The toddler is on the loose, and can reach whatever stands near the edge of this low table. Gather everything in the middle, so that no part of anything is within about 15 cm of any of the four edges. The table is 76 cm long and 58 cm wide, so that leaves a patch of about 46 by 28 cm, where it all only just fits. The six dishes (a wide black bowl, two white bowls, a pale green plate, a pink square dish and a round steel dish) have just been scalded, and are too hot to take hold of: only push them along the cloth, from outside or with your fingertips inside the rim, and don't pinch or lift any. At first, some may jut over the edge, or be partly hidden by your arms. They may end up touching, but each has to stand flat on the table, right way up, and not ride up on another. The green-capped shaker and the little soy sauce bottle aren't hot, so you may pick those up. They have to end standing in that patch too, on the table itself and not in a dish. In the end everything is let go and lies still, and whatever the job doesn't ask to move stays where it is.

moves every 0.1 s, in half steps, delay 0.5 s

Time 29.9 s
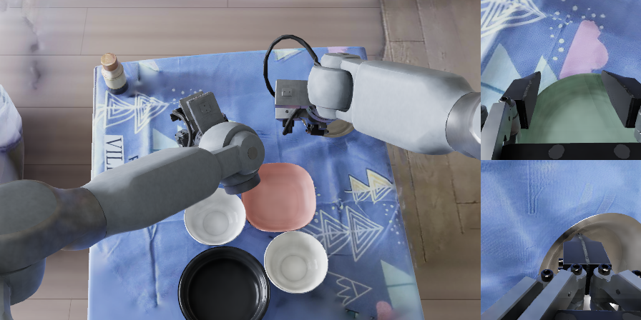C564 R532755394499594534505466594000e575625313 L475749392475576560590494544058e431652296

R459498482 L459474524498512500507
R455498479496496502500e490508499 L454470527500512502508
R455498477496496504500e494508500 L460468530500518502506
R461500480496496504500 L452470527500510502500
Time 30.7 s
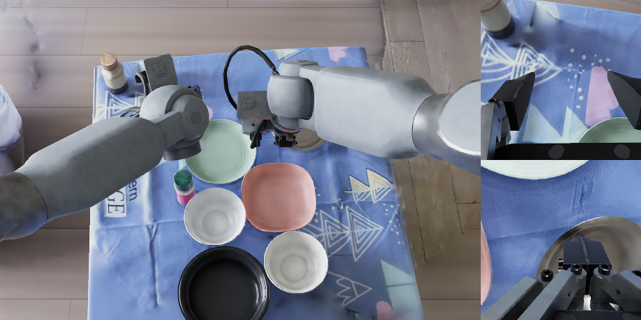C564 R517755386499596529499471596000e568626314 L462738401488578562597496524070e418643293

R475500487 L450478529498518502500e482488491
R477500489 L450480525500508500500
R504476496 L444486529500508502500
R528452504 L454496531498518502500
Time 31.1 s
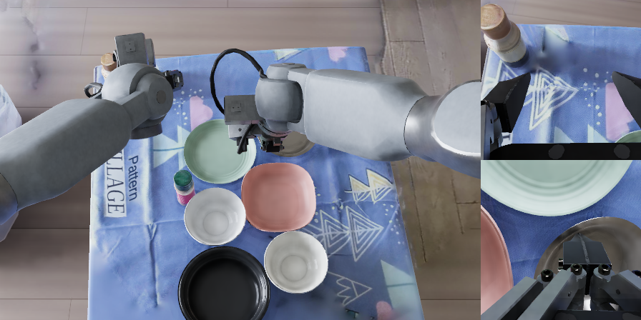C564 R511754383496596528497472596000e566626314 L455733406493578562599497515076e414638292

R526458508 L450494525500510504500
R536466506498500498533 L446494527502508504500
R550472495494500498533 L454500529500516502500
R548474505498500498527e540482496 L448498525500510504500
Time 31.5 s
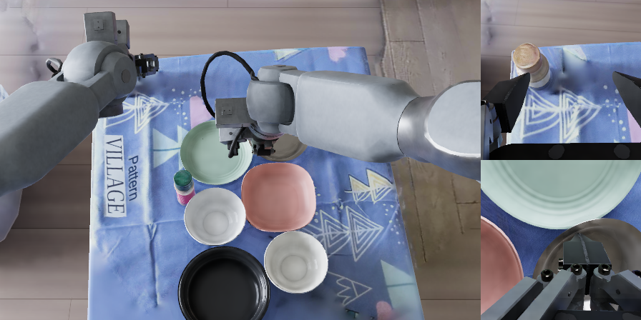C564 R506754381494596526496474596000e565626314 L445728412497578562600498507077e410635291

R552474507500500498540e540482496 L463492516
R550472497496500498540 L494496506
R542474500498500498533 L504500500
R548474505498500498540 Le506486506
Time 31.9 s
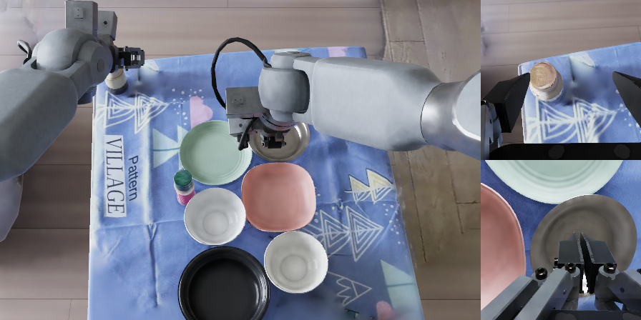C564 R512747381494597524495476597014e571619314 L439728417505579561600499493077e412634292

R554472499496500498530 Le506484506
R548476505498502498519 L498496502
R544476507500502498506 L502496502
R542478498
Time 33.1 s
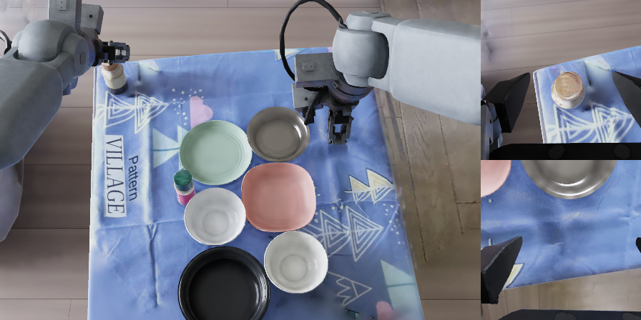C564 R539732383498598522495478598098e588606311 L433728420505579561600501491077e414631294

R516492501
R516492499
R512494499e494484500
R508496498e490488501
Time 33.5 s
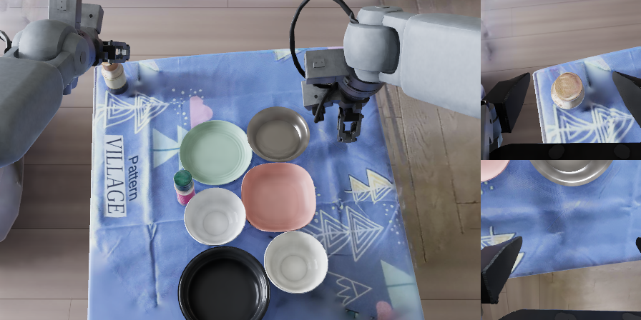C564 R543731383499598521495479598098e588603311 L433727420505579562600501491077e414630294

R504498502
hold
hold
hold
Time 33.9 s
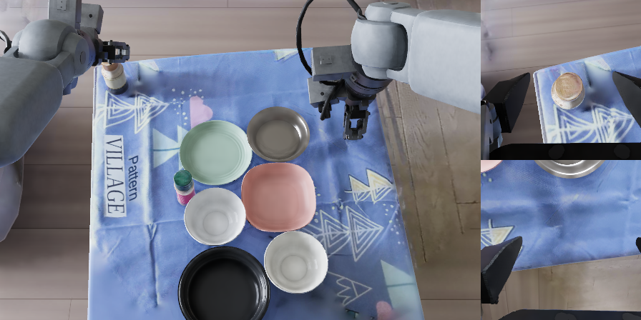C564 R545729383499598521495479598098e590602310 L433727420505579562600501491077e414630294

hold
L500526500490500499500
L500550500482500501500
L492564502484498503500
L478564503486496503500
L474562502492496504500
L476554507
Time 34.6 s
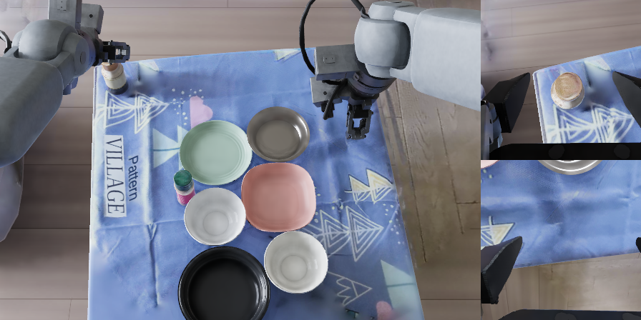C564 R546729383499598521495479598098e589600310 L433727420505579561600501491077e414630294

L476540503
L478528503
L482510505502496502460
L484502501502496502460
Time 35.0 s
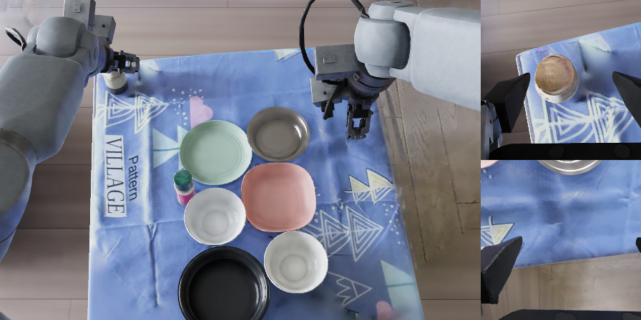C564 R546729383499598521495479598098e589600310 L436741419506586551599499489077e430639299

L484496501500498502460
L490498501500500502460
L492498502500500500460
L494498500500500500460
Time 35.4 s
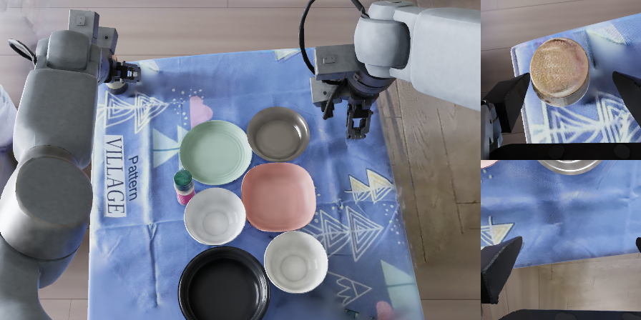C564 R546729383499598521495479598098e589600310 L435749419506586551599500490072e442650299

L492500500500498500460
L490500501
L490498501
L492480502
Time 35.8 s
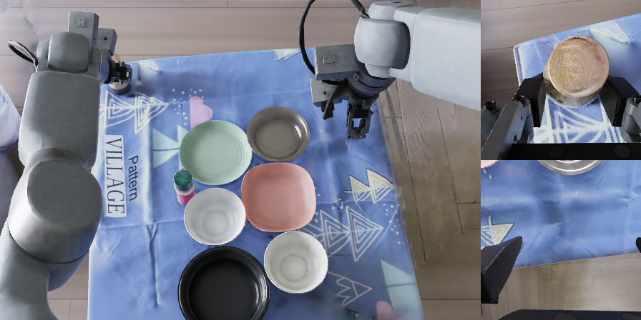C564 R546729383499598521495479598098e589600310 L434749419505586551600500490045e444651299

L492462502
L494428504e388410499
L510414497
L532448498498506498490
L522486497
L502506494
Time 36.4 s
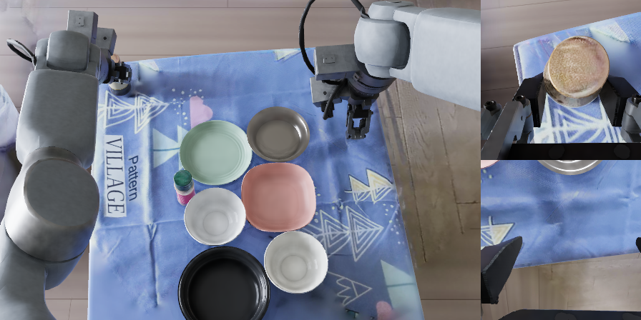C564 R546729383499598521495479598098e589600310 L433748419504586551600500491044e441649299

L498502498
L496500500
L494498502
L494500502
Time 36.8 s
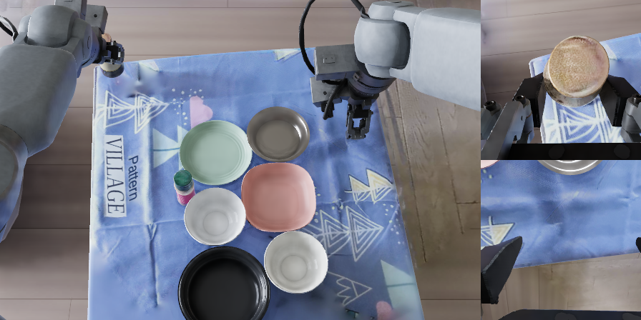C564 R546729383499598521495479598098e589600310 L433735420504586551600500491044e427635299

L492500502
L496500500
hold
hold
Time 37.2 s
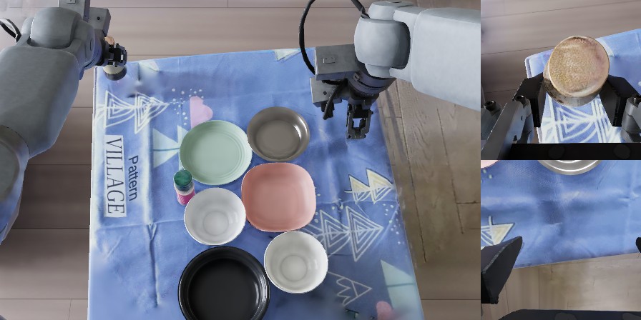C564 R546729383499598521495479598098e589600310 L434735419505586551600500490044e427636299

L494498500
L494498500
L494498502
L496498502
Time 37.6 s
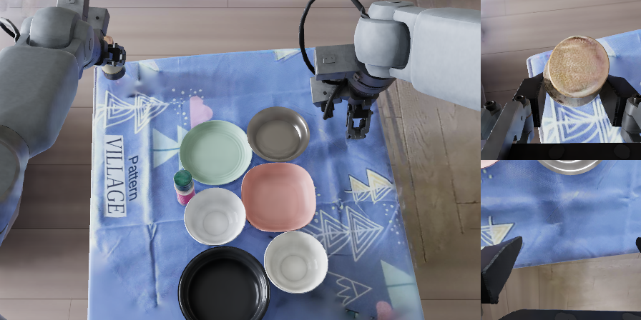C564 R546729383499598521495479598098e589600310 L434735420505586551600500491044e427636299

L494498502
hold
hold
L515490479500502500490
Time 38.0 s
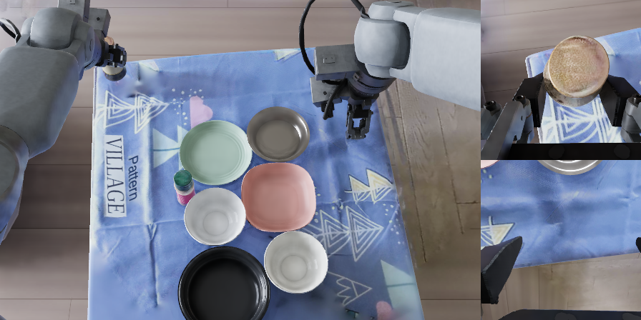C564 R546729383499598521495479598098e589600310 L434736419505586551600500490044e427636299

L533482454500506500490
L547482449500508498490
L561486445500510498490
L562484441500510498490
L551482443500508498490
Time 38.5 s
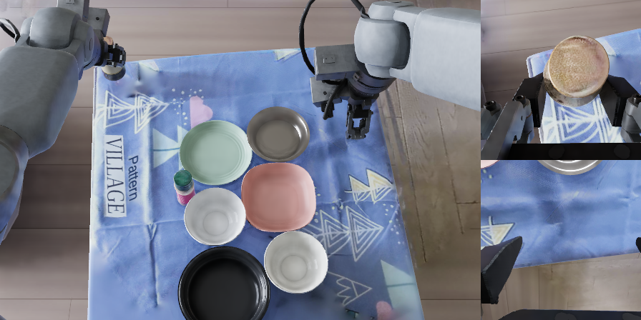C564 R546729383499598521495479598098e589600310 L433735419504586551600501491044e425635299

L551480443500508498490e469462482
L556480441498510498490e475460485
L549480443498510500490
L545482443500508500490
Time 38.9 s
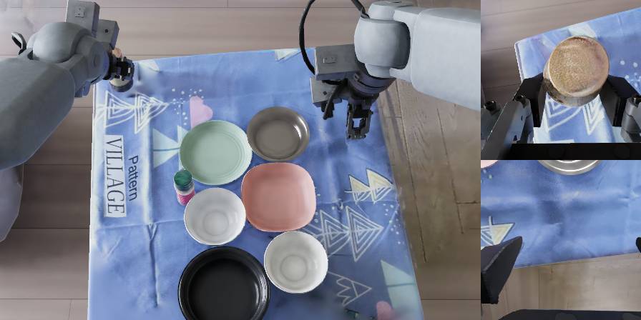C564 R546729383499598521495479598098e589600310 L440732409505586551599501487044e413628294

L548484441500508500490
L547482443500508500490
L547480443500508498490
L546480441500508498490
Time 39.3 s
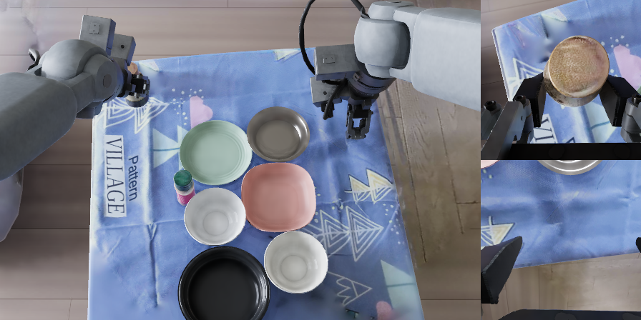C564 R546729383499598521495479598098e589600310 L449728398509586550598501482044e406622290

L545482443500508500490e489476489
L549484443500508500490e492476494
L548486441500508500490
L543490442500508500490
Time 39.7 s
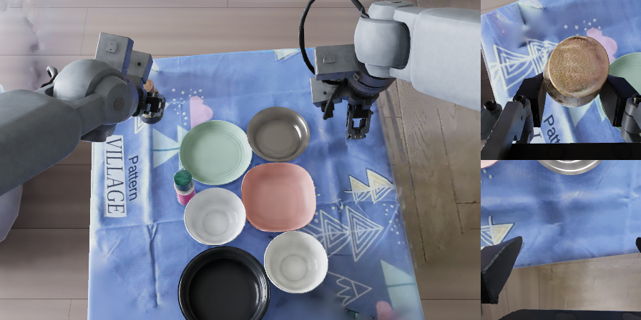C564 R546729383499598521495479598098e589600310 L456725389510586550597501478044e402619287

L541494442500508500490
L546496441500508500490
L543500442498506500490
L543500442498506498490
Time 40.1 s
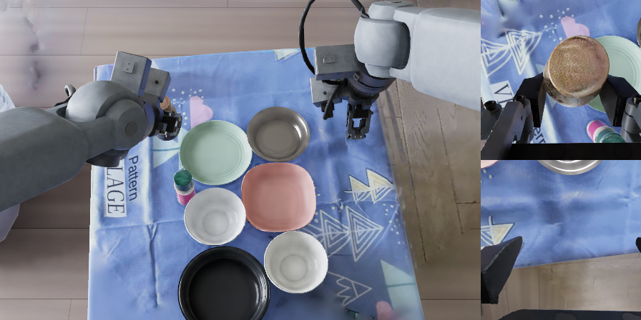C564 R546729383499598521495479598098e589600310 L466721376513586550596501473044e399614284

L544498440500508498490
L541500442500508500490
L543502442500508500490
L546502441500508500490e500518502
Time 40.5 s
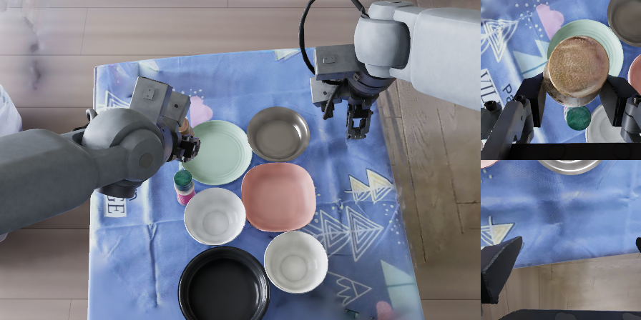C564 R546729383499598521495479598098e589600310 L474720365515586549595501468044e398613283

L546502441500508500490e500522502
L546504441500508500490
L546506441500508500490
L545508443498508498490
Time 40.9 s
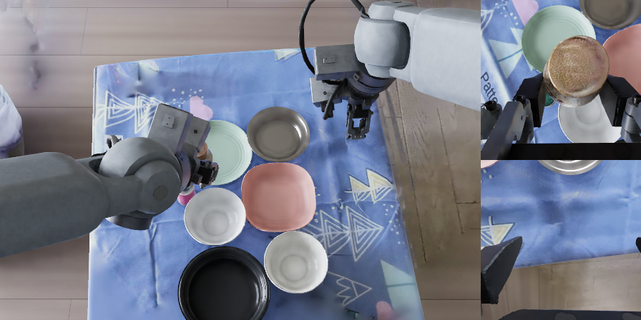C564 R546729383499598521495479598098e589600310 L482720354518586548593501464044e398614282

L543508442498508500490
L543510442500508500490
L546510441500508500490e513532511
L542510440500506500490e513536511
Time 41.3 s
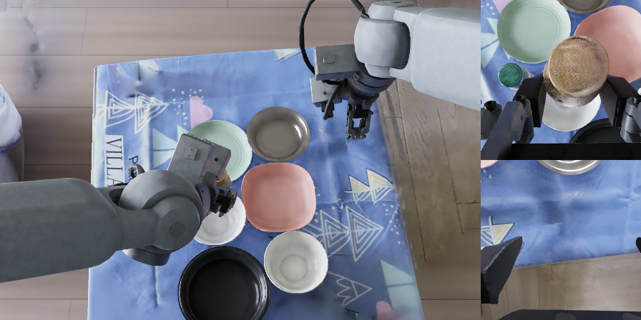C564 R546729383499598521495479598098e589600310 L490721343520586547591501460044e398617283

L548508441500508498490
L545506443500508498490
L541508442500508500490
L544510440500508500490
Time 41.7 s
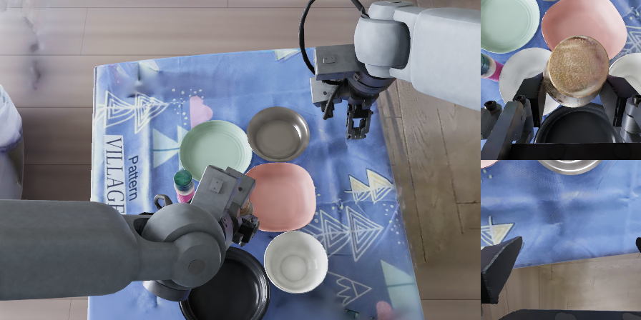C564 R546729383499598521495479598098e589600310 L499723332522586546589501455044e402620286

L541510442498508500490
L541510442498508500490e529540514
L544508440500506500490e533546512
L544508440500506500490
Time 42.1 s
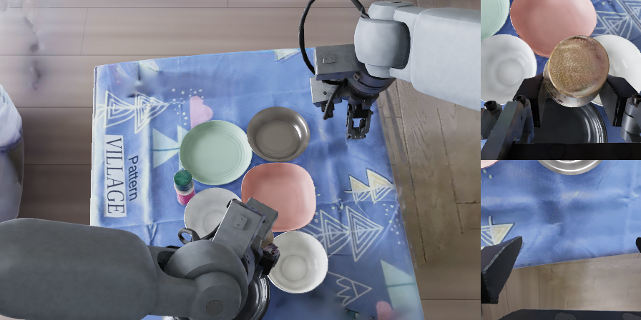C564 R546729383499598521495479598098e589600310 L507724321525586545587501451044e406625289

L541508446500508500490
L539512448500508500490
L528536460
L517554475
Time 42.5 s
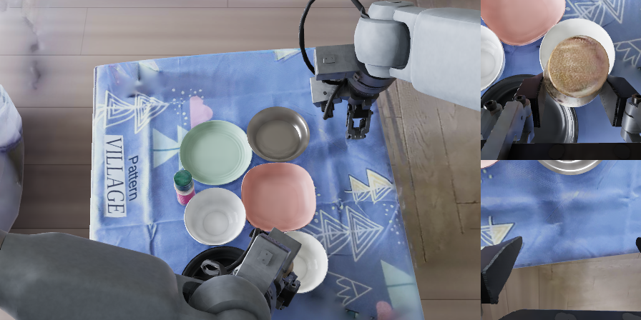C564 R546729383499598521495479598098e589600310 L514726312526586544585501447044e411630292

L502542492e504534492
L500536498e497532488
L500538504
L498542502
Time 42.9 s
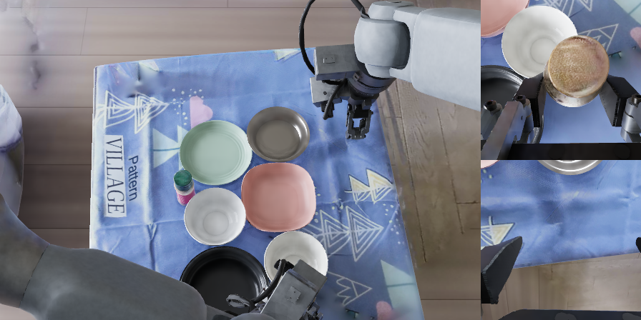C564 R546729383499598521495479598098e589600310 L522728301528586543582501443044e419637295

L498526502
L500520502
L502520502
L500520500e495520490
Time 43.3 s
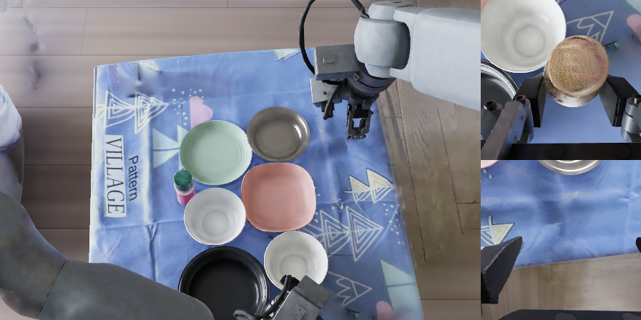C564 R546729383499598521495479598098e589600310 L525736297529586543582501442044e422645295

L502518500e493520488
L500512500
L500510504
L500510504
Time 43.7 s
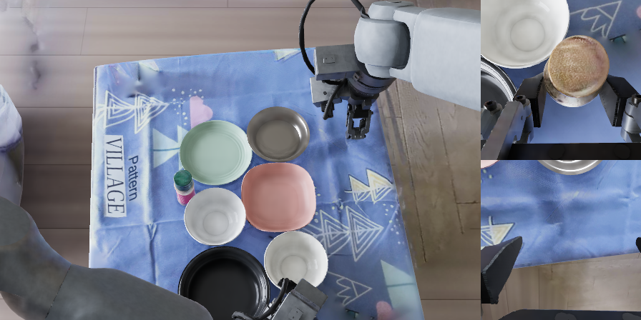C564 R546729383499598521495479598098e589600310 L524742298529586543582501443044e422648294

L500512502
L500512500
L500508500500500500521
L500504500500500498521e494508494
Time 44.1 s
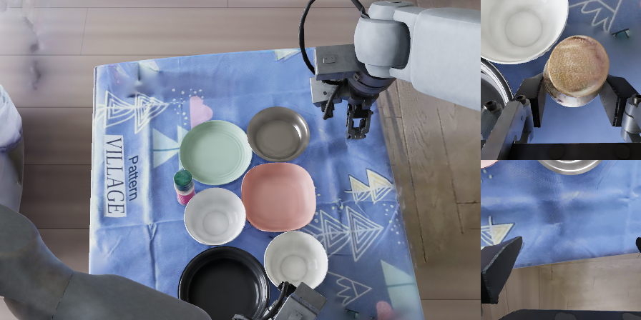C564 R546729383499598521495479598098e589600310 L524745297529586542582501443044e422651292

L502502500500500498519e494506494
L498502500498500500507
hold
hold
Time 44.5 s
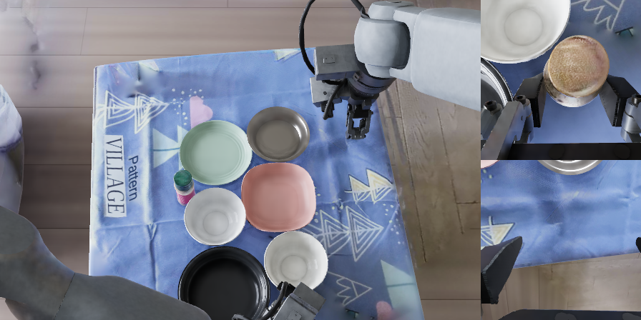C564 R546729383499598521495479598098e589600310 L524747298528586543582501443045e422652292

hold
hold
hold
hold
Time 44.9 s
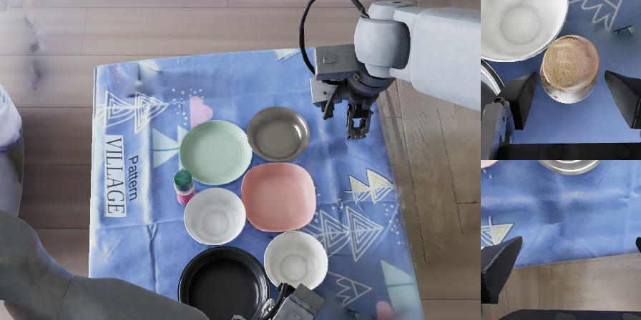C564 R546729383499598521495479598098e589600310 L524748297529586542582500442064e422652291

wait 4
L500478500
L500454500
L504422498
L504406496
L478422495498502502500e466466494
L452446493492502506500e447464483
L456474491492500506500
L460484498494502506512
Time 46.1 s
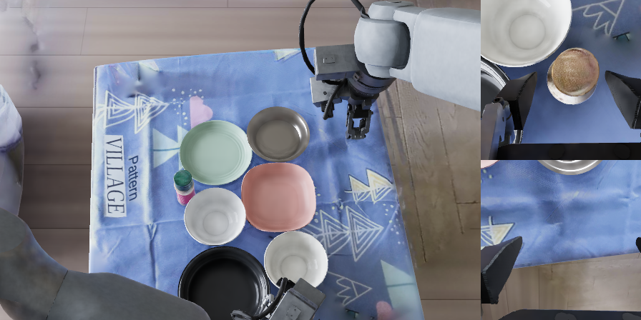C564 R546729383499598521495479598098e589600310 L524742298529586542582501443064e420650292

L441498489487502509512
L438498496490500507509
L440498495490500507514
L432500490487500509512
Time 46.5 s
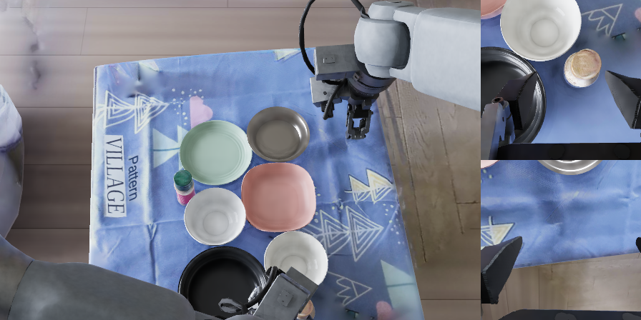C564 R546729383499598521495479598098e589600310 L517729298526588539582501443064e413642290

L440498495490500507508
L440500495490502507513
L434500492487502509511
L438500494489500509509
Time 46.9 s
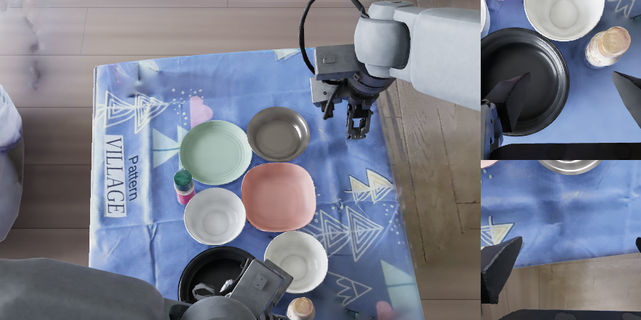C564 R546729383499598521495479598098e589600310 L506728297521592532582501442077e405636286

L440500497489500509500
L432502494487500509500e477446479
L438500498490498507500e485440485
L434500500489500509500
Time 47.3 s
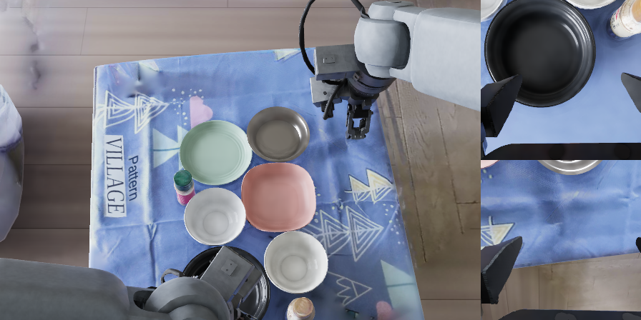C564 R546729383499598521495479598098e589600310 L493728296516596524581501442093e396629280

L434502496487500509500
L438502500489498509500
L464502500494500506500e504456502
L472502498496500504500e512448509
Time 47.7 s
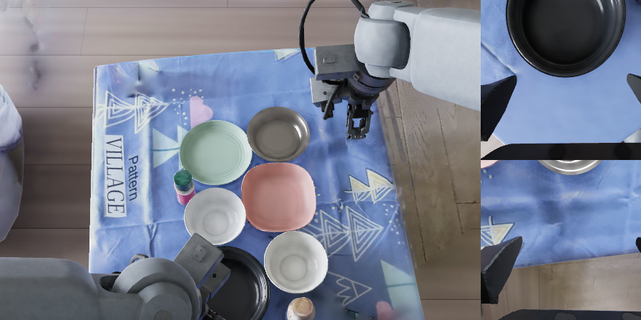C564 R546729383499598521495479598098e589600310 L482729294511598516581500441098e391623275

L468500500496500506500
L468500500496500506500
L474500498496500504500
L480502499e516456509
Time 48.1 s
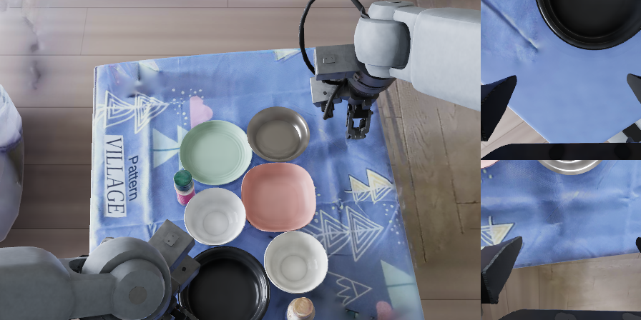C564 R546729383499598521495479598098e589600310 L469729294504600507581501441098e387615270

L482502501498500502500e523446517
L480498503498502504500
L480500501498500504500
L484502499498500504500e517468511
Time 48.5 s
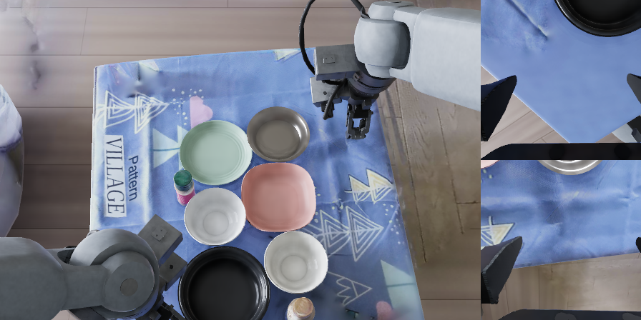C564 R546729383499598521495479598098e589600310 L464729293502600504581501441098e388609270

L488502499e527458518
L492500502
L496500500
hold
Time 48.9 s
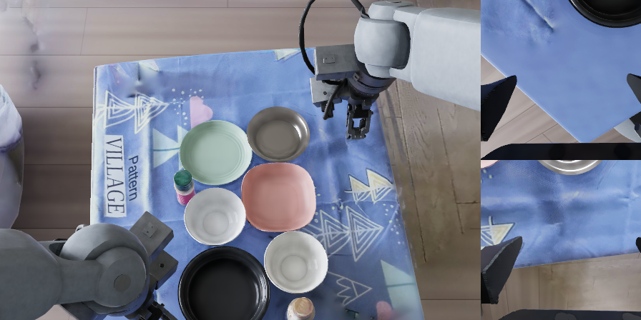C564 R546729383499598521495479598098e589600310 L461728293501600502581501441098e390602271

hold
hold
hold
hold
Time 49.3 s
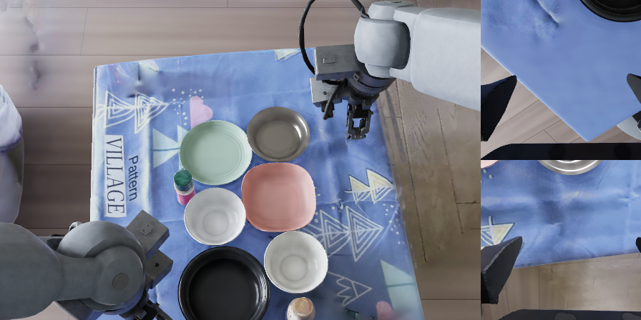C564 R546729383499598521495479598098e589600310 L458729293499600501581501441098e393596273

hold
hold
hold
hold
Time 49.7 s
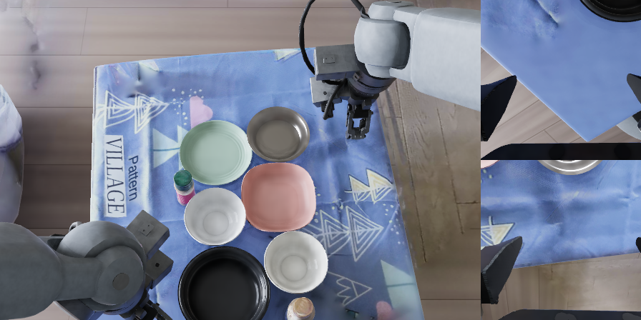C564 R546729383499598521495479598098e589600310 L458729293499600501581501441098e393596273

hold
hold
hold
hold
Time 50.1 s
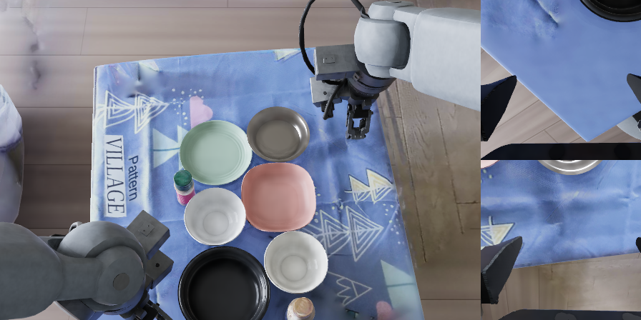C564 R546729383499598521495479598098e589600310 L458729293499600501581501441098e393596273

done
